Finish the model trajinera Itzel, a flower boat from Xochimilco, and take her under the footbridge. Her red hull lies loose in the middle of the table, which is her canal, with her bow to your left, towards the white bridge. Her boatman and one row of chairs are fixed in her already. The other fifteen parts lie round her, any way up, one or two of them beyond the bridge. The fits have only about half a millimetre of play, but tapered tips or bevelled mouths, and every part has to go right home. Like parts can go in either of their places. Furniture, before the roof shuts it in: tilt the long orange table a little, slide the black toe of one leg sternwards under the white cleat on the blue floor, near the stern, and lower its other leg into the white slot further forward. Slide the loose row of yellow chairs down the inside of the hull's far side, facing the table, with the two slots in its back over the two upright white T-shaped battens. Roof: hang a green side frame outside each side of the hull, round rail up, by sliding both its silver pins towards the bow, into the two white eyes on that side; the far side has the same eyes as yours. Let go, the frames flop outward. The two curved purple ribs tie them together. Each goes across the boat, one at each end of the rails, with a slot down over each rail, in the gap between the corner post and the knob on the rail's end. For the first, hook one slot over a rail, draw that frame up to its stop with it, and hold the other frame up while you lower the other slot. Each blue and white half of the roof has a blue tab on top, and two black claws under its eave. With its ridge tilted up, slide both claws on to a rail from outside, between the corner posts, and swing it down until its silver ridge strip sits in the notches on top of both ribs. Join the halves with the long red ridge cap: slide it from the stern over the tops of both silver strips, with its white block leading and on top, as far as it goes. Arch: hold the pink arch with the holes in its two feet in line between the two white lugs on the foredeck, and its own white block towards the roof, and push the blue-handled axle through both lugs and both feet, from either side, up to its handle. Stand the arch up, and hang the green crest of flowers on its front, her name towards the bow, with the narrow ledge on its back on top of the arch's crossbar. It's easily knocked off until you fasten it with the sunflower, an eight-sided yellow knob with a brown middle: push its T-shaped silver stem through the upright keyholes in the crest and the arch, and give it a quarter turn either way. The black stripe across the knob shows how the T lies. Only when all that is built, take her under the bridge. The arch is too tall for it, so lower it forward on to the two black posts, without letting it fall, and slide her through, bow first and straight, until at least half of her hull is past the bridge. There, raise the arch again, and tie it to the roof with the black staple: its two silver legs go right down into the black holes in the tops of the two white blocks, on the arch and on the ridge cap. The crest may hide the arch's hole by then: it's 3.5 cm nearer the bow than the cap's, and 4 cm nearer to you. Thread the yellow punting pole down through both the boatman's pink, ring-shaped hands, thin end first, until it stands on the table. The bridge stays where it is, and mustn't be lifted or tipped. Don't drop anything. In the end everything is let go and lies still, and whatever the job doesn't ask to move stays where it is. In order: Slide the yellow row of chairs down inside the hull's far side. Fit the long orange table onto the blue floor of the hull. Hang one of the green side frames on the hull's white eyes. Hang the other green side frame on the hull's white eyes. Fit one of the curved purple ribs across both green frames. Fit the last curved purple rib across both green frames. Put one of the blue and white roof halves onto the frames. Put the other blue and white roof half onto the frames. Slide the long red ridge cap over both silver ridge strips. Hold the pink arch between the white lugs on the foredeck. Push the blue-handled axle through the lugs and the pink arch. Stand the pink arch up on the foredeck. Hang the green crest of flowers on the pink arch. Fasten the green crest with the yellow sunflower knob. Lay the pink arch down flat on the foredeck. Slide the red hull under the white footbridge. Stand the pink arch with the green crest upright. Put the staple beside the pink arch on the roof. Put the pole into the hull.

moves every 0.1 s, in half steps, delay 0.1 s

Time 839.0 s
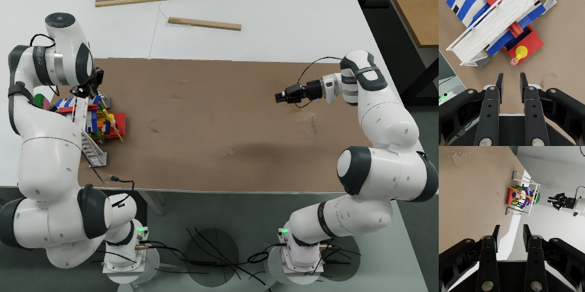C563 R561713411405532495470408477036e604648305 L386700402481598508551503586024e416649278

L416524501504466493494
L431520503502472494500
L428522506502470494495
L424522507502468494495
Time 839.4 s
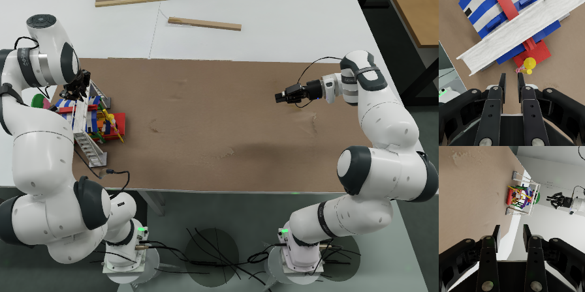C563 R561713411405532495470408477036e604648305 L375703401485599504540502592018e414649282

L413520511504466493495
L428516511504472496500
L426516512504472493495
L423516512502468494495
